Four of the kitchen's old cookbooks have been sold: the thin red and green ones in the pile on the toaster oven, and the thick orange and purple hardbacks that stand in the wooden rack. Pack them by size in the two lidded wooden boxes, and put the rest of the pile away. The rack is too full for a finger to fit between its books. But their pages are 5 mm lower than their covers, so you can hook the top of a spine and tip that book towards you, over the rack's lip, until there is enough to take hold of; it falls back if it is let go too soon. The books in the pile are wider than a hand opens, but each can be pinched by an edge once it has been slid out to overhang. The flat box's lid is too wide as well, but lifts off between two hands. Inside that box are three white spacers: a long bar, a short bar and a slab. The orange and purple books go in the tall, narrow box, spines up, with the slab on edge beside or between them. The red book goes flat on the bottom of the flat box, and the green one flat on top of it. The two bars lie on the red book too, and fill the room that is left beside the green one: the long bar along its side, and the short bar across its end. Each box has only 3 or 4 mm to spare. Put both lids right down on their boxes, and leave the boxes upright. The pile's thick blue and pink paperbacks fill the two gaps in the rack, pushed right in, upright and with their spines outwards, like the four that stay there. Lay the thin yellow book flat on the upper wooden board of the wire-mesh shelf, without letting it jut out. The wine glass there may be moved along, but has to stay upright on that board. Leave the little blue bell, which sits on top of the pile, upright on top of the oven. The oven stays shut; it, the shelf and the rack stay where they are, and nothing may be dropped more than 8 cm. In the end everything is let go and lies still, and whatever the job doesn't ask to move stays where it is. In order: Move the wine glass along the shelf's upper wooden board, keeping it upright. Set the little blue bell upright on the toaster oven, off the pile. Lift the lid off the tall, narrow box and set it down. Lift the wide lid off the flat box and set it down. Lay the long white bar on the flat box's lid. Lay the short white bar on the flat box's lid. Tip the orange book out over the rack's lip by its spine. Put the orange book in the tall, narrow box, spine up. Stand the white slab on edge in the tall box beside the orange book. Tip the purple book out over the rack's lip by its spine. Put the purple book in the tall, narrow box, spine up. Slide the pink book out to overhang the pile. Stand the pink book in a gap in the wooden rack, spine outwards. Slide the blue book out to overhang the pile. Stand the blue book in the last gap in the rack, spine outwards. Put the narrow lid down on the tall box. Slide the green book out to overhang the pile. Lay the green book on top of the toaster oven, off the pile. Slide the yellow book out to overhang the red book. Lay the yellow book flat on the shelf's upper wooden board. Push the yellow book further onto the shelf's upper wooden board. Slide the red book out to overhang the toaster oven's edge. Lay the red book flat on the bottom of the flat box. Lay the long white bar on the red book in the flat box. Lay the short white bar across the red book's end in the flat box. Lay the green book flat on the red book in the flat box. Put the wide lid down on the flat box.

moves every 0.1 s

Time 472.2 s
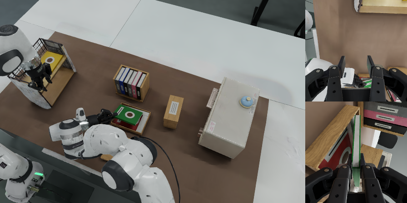C560 R442781391580537547520409537013e473698301 L365723401500600501531499595045e304666298

R498493483502501503490
R499495484502501502490
R500497484502501502490
R500500484502501502490
R500499484502501502490
R500499484502501502490
R500499485502501502490
R500499485502501502490
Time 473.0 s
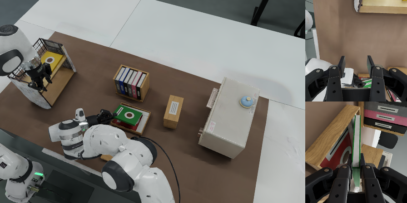C560 R442781390580537547520409537013e473698301 L365723401500600501531499595045e304666298

R500499485502501502490
R500499485502501502490
R500499488
R501498490
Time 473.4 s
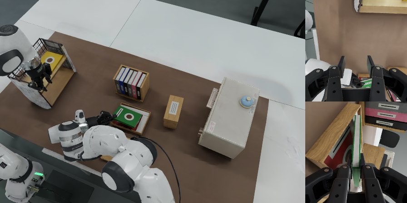C560 R441782388579538547523409534013e473697300 L365723401500600501531499595045e304666298

R501497492
R501495495
R502492499
R502492501
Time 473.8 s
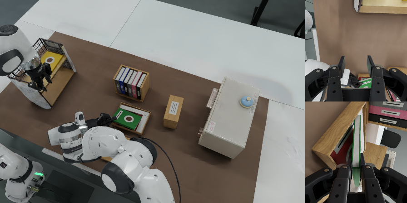C560 R441783385579539547523410536013e473696300 L365723401500600501531499595045e304666298

R502492503
R502492504
R501492504
R501493503
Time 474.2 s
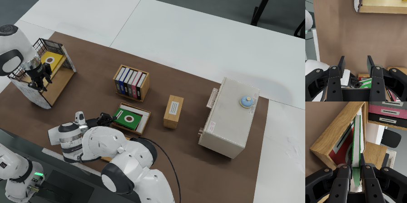C560 R441782386579539547524409535013e473695299 L365723401500600501531499595045e304666298

R501494503
R500495502
R500497502
R500498501
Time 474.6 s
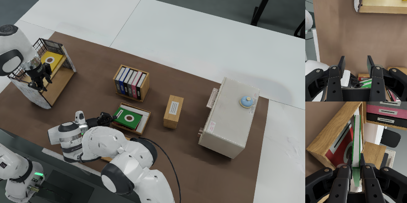C560 R442781386579539547524409535013e473695299 L365723401500600501531499595045e304666298

R499498501
R499498501
R500499501
R500499502
hold
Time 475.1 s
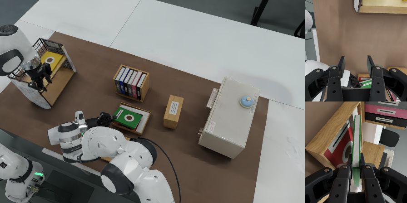C560 R442781386580537547523409534013e473695299 L365723401500600501531499595045e304666298

hold
R499502501
R499502501
R499502501
R499503500
R500504499500500501490
R500504498
R500505497501499502490
R500506496
R501507496
R501507496500498501490
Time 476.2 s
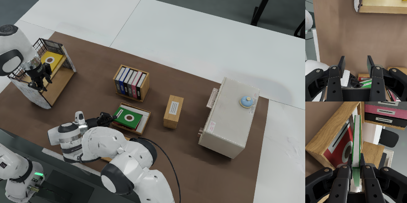C560 R442781386580537548522409534013e473695299 L365723401500600501531499595045e304666298

R501508495
R501508495500498500490
R501508495500498499490
R501508495
